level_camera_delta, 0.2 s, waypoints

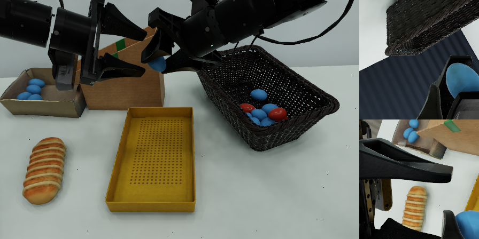R -42 217 396, -74 60 30, 67 67 33, 36. L -74 202 394, 86 45 24, -1 -46 89, 64. Camera 416, -2 66 75, 100 2 0

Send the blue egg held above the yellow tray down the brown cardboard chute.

R487486493502497505489 L506506495499502500501
